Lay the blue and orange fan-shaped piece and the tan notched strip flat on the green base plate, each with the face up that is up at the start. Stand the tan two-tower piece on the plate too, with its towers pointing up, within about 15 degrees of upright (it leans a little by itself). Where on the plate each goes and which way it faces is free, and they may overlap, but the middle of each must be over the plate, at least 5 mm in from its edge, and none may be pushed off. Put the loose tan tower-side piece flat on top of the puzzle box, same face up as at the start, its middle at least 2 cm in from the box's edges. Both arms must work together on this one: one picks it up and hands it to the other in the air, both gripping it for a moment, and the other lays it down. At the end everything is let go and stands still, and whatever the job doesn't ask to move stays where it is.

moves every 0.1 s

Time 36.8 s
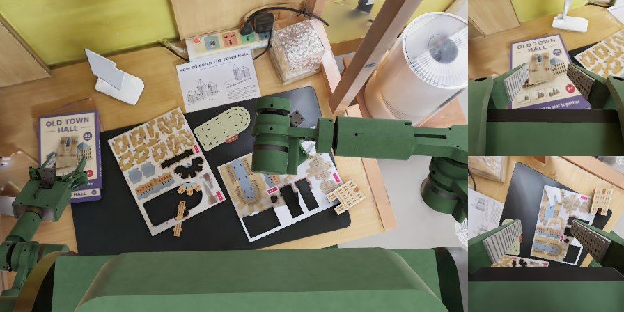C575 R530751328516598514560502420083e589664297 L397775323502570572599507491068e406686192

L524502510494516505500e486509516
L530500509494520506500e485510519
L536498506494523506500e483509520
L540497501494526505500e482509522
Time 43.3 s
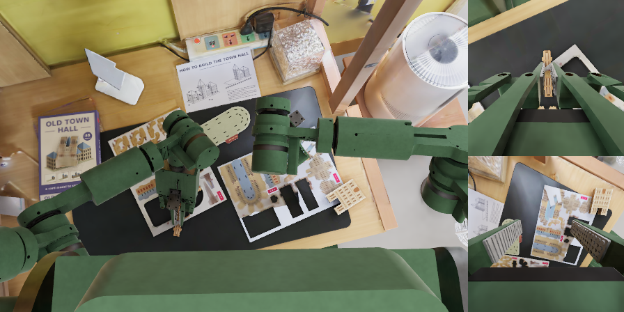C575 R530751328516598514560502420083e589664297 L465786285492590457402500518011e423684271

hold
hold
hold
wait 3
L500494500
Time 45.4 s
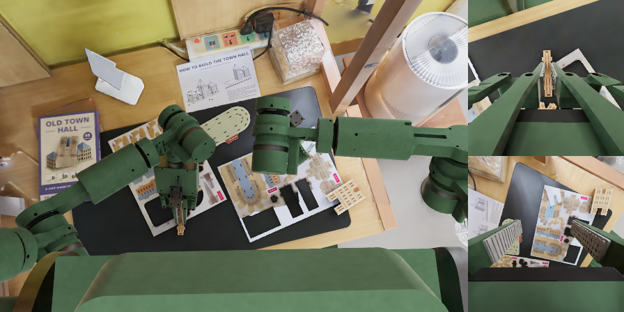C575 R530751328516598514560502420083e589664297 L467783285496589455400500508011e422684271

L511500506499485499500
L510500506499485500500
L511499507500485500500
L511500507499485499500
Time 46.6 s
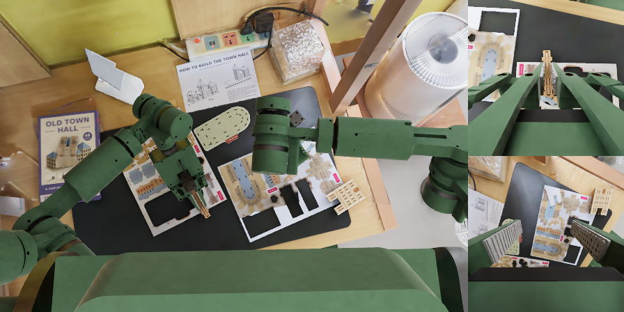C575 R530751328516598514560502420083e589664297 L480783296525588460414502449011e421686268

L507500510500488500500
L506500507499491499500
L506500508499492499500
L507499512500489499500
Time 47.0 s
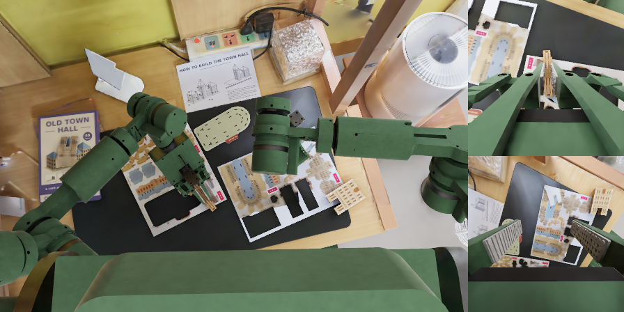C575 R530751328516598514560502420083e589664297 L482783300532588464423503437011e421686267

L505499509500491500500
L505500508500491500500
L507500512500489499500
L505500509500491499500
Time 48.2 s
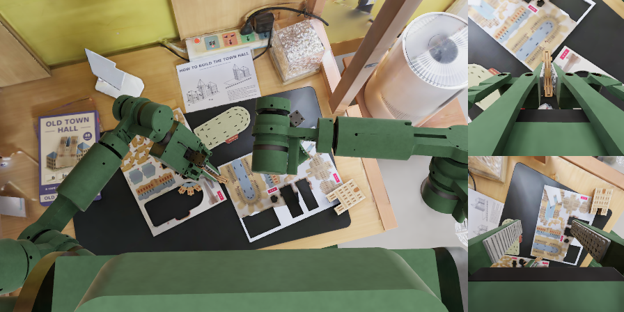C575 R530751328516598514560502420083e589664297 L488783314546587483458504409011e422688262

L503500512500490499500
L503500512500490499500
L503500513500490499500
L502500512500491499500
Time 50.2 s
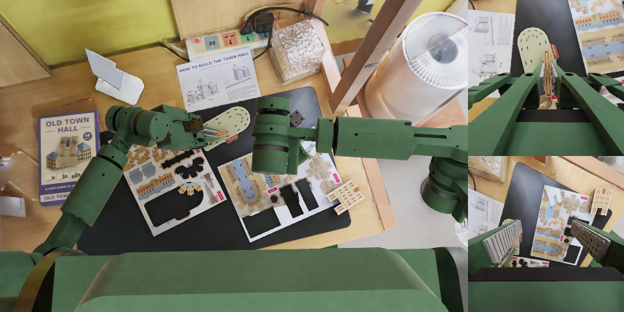C575 R530751328516598514560502420083e589664297 L487782341549585519526506404011e427689254

L499500506500496500500e495502500
L498500506501496500500
L498500505500496500500
L499500503
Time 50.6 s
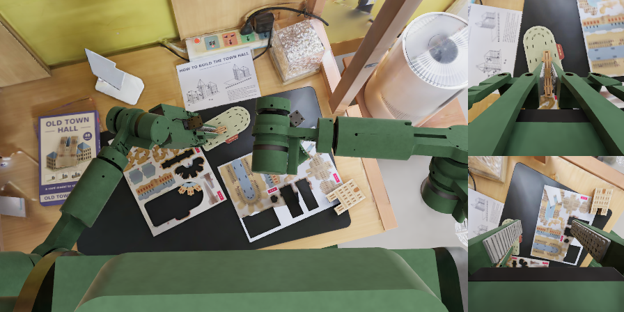C575 R530751328516598514560502420083e589664297 L487782343548585521532506405011e427690254

L499499504500498500500
L499500504501497500500
L499500503501497500500
L499500503500497499500e495502500
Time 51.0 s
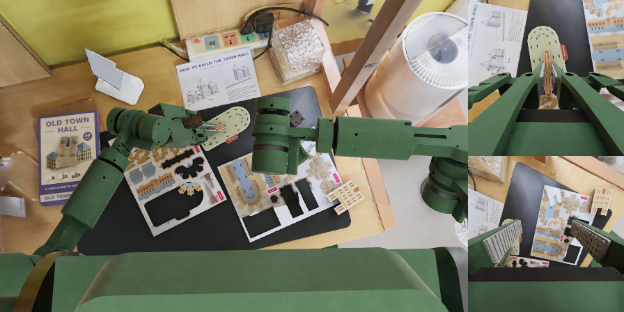C575 R530751328516598514560502420083e589664297 L486782345548585524536506407011e427690253

L499500503e494502502
L498500503500499500500
L500500503500498500500
L500500502
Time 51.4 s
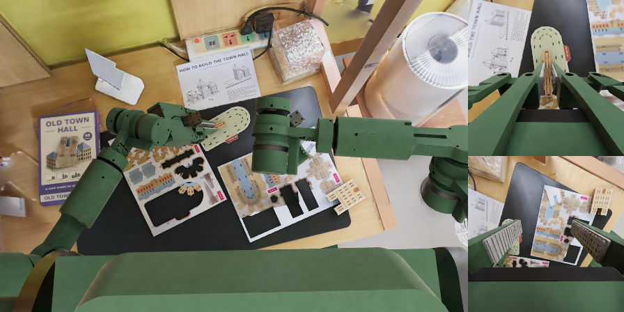C575 R530751328516598514560502420083e589664297 L486782346547584525538506408011e426690254

L499500502500498500500
L499500503
L500500502500499500500e495502501
L499499502500498500500e495502500
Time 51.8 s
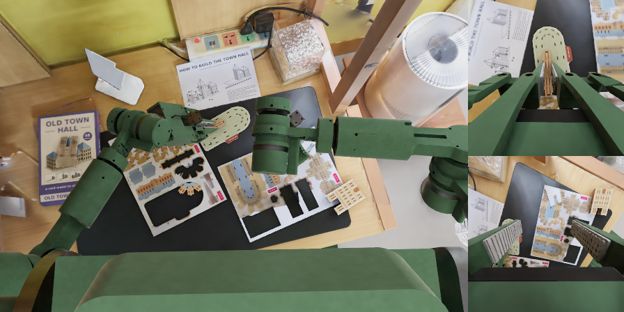C575 R530751328516598514560502420083e589664297 L486782347547584526541506409011e425690254

L498500502
L499500502500498500500
L499500503
L500500502
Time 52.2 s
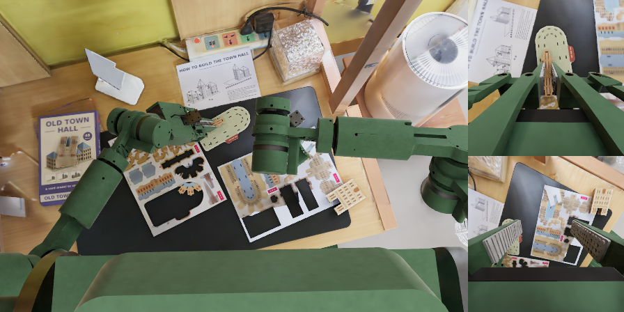C575 R530751328516598514560502420083e589664297 L485782348546584527543506410011e425690254

hold
hold
hold
hold
L500500500501499500540
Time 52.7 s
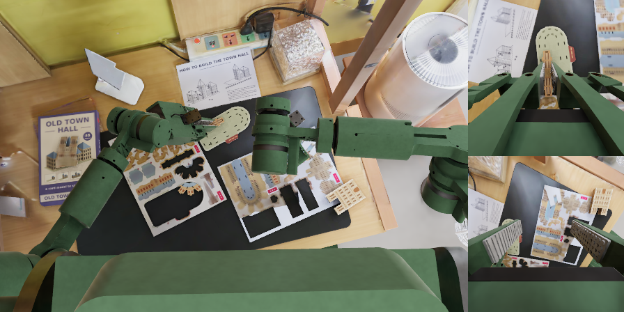C575 R530751328516598514560502420083e589664297 L485782348546584528543506410015e425690254

L500500500501499500540
L500501499500500500540
L500500500500500500534
L500500501500500500522
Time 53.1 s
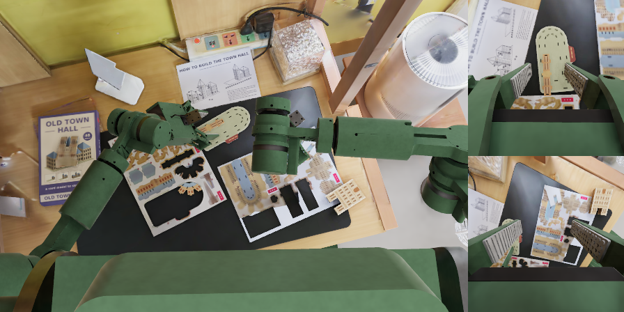C575 R530751328516598514560502420083e589664297 L485782348546584528543506410059e425690253

L500500501500500500512
hold
hold
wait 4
L500494500
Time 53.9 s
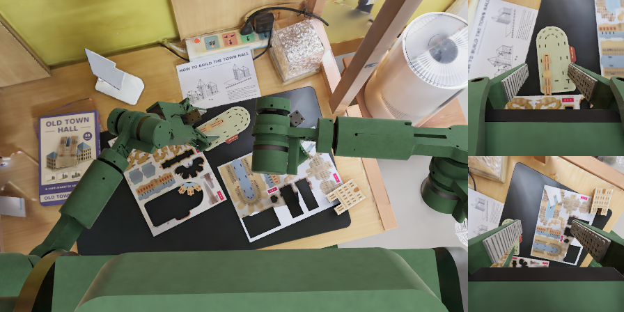C575 R530751328516598514560502420083e589664297 L485782348546584528543506410070e426690253

L500488500
L500486500
L500492500
hold
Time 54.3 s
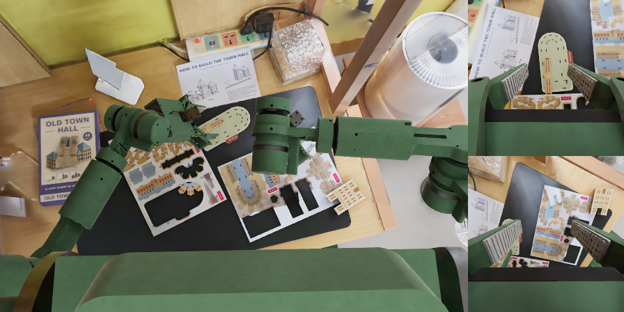C575 R530751328516598514560502420083e589664297 L485778348546584528543506410070e426690252

hold
hold
L497503488499502503500e498502496
L490510460496509509500e490507487
L481516430492515515500e482511479
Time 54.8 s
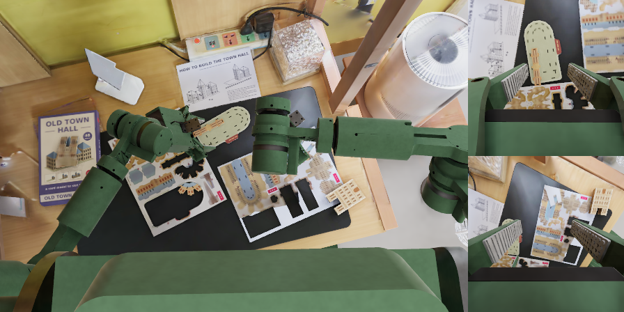C575 R530751328516598514560502420083e589664297 L482780336540590519534505406070e423692248

L474515414491517518500e478512473
L475509419492516516500e479510473
L484504446495510510500e486506482
L494501479499504503500e494502492
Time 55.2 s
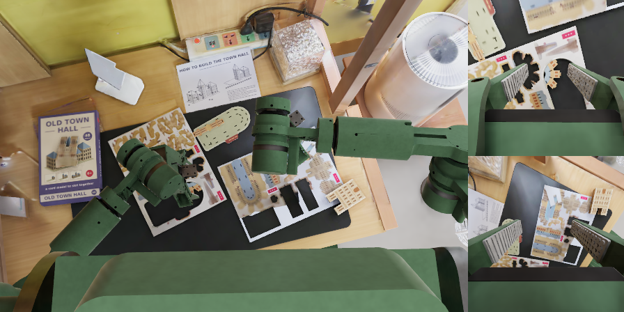C575 R530751328516598514560502420083e589664297 L475783308524597504515500401070e417695240

L499501496
hold
hold
hold
hold
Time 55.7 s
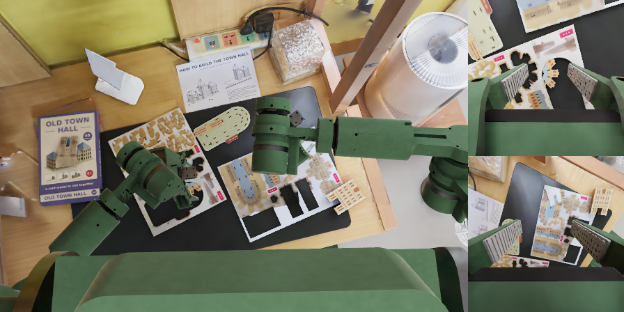C575 R530751328516598514560502420083e589664297 L474784308525597504515501401070e416696239

L499501500500500500486
L499502500500500500486
L499502499500500500489
L499502499
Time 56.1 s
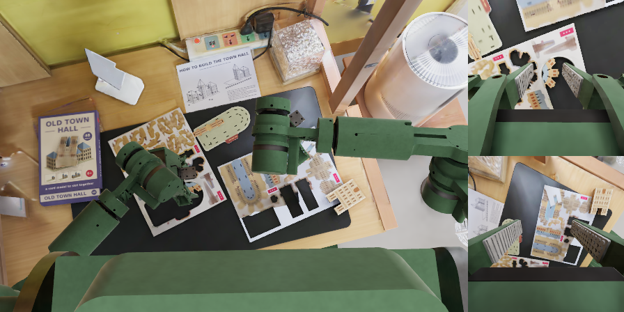C575 R530751328516598514560502420083e589664297 L474784307525597504515501401053e416696239

L499502500
L499502500
L499502500
L500503500
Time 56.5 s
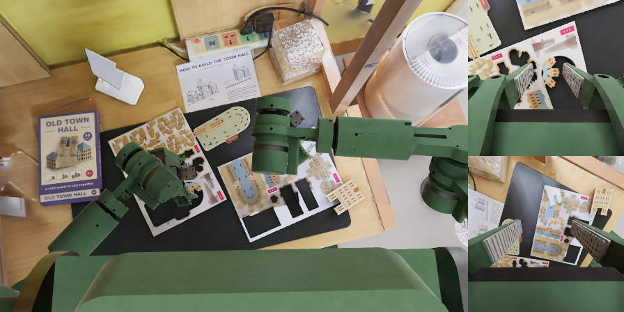C575 R530751328516598514560502420083e589664297 L474785307525597504515501401054e416696239

L500503500
L500502500
L501502500
L501502500
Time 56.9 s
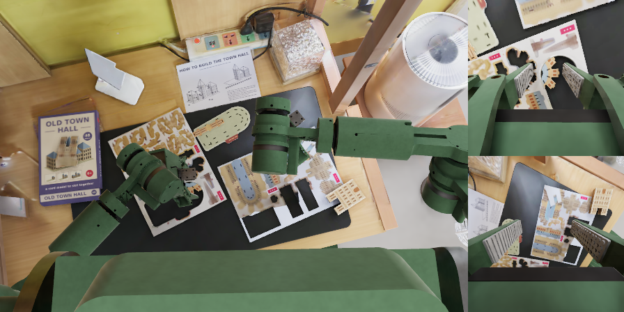C575 R530751328516598514560502420083e589664297 L474786307525597504515500401054e416696239

L500502500
hold
hold
hold
hold
L500499501
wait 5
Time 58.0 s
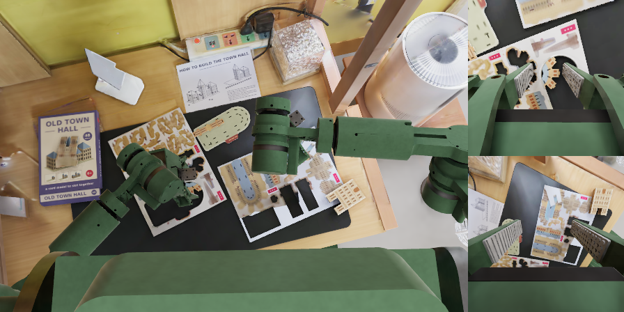C575 R530751328516598514560502420083e589664297 L474786307524597504515501401054e416696239

L500500500500499500482
L500500500500499500482
L500500499499500500486
hold
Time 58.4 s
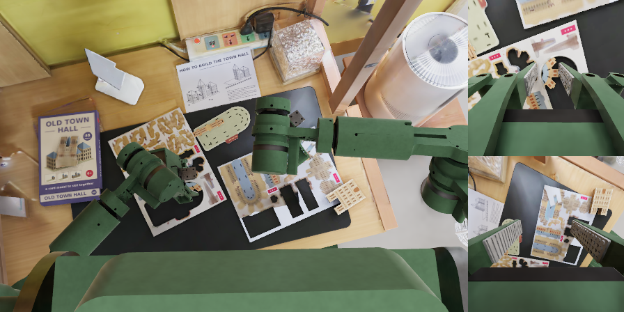C575 R530751328516598514560502420083e589664297 L474786308525597504515500401039e416696239

hold
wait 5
L500495500
L500489500
L500492501
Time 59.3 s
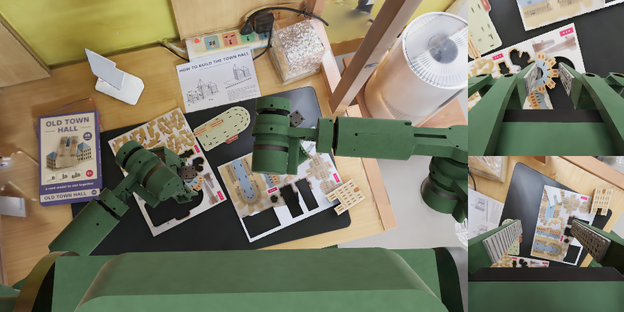C575 R530751328516598514560502420083e589664297 L474784307524597504516500401039e416696239

L500498501
hold
hold
L504500505502498499500
L507499510503496497500
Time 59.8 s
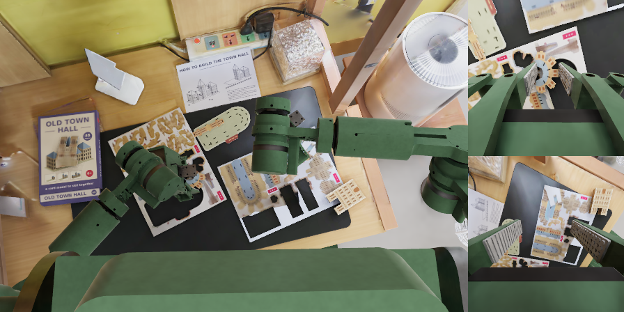C575 R530751328516598514560502420083e589664297 L475783309526596506518501402039e416696239

L507499511502496496500
L506499512502496496500
L505499509502497497500
L505499509502497497500
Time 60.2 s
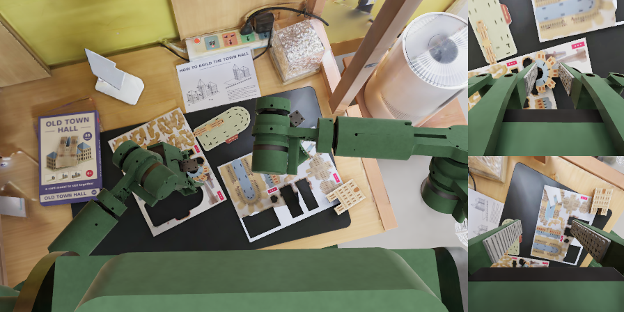C575 R530751328516598514560502420083e589664297 L478783314530595511523504403039e417696238

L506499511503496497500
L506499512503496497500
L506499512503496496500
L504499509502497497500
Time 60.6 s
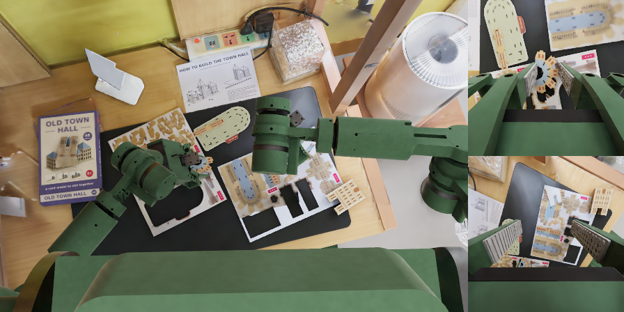C575 R530751328516598514560502420083e589664297 L480782319534592517529507405039e417695237

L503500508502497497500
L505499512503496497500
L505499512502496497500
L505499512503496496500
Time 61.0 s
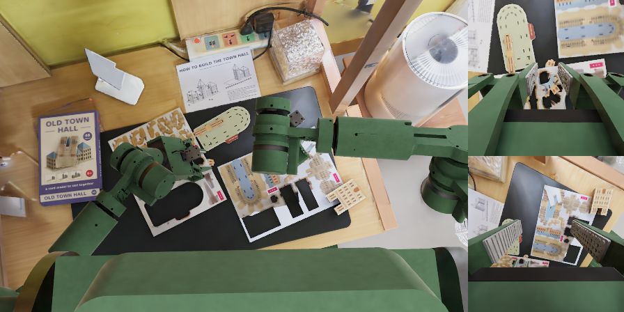C575 R530751328516598514560502420083e589664297 L482782324538590523535509407037e417695237

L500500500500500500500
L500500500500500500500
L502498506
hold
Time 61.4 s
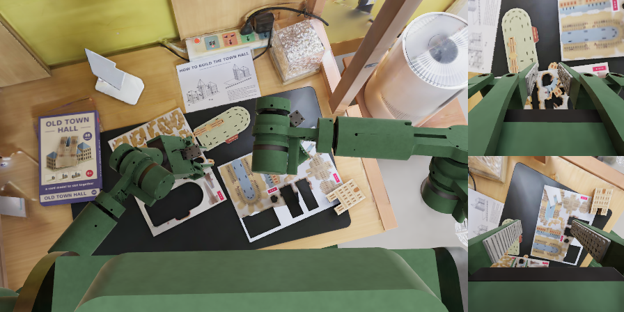C575 R530751328516598514560502420083e589664297 L482782325538589524536510407037e417695237

hold
hold
L499501497499503499520
L498502494498506497520
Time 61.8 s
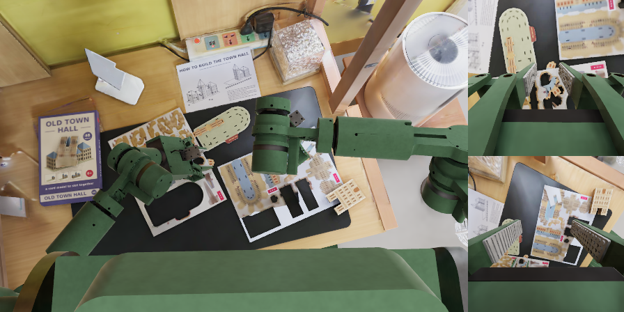C575 R530751328516598514560502420083e589664297 L482782324541589522533508406046e416696237

L497502495498506497516
L496502496498505498505
L497501497498504499500
L498501497499504499500
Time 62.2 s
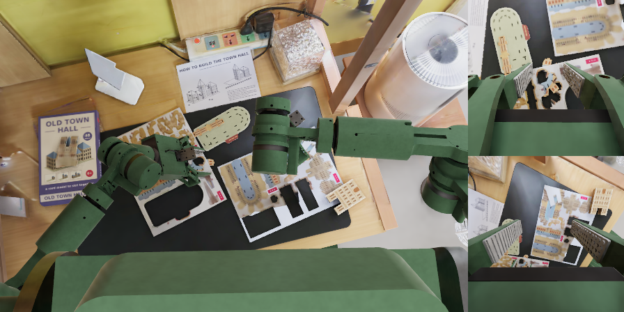C575 R530751328516598514560502420083e589664297 L481783322545588516526504403055e412696240

L499501497499504498500
L498501497498504498500
L498501497499503499500
L498501498499503499500
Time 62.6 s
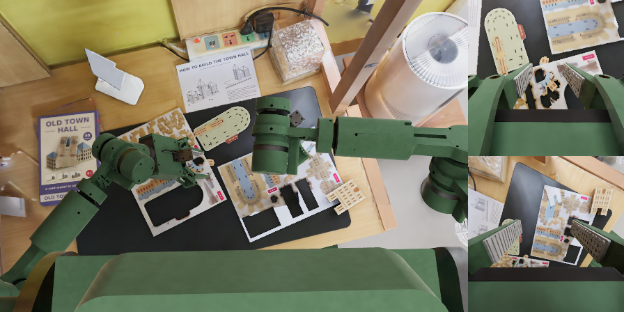C575 R530751328516598514560502420083e589664297 L481783320548587512521502402055e409696242

L499501497499503499500
L498500498499503499500
L499500498
L499500500500501499500
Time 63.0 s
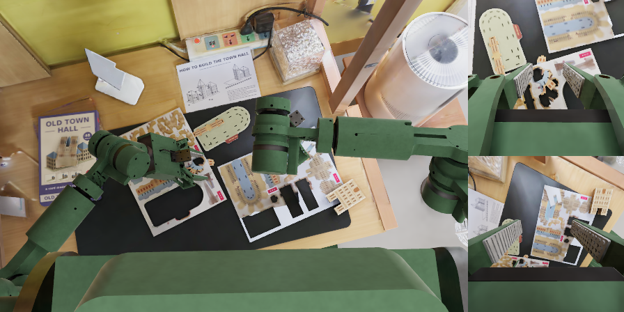C575 R530751328516598514560502420083e589664297 L480783319549587509517500402055e407696244

L500501499
L499502500
L500503500
L500503500
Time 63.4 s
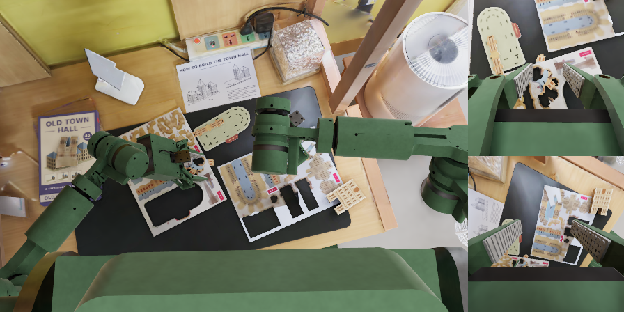C575 R530751328516598514560502420083e589664297 L480784319550586509517500401055e407696244

hold
L500502500
L500502500
L500502500
